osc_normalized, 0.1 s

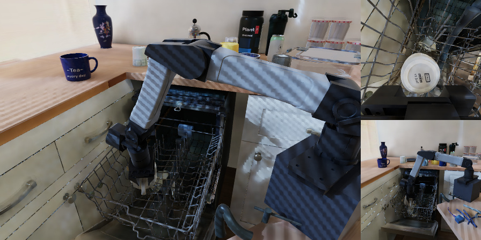R 415 215 -278, 38 -23 -90, -52 -85 0, 31. Camera -104 424 261, 72 -50 -47, -57 -82 0

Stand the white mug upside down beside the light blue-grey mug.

[-0.003, 0.002, 0.003, -0.032, -0.055, 0.003, 0.14]
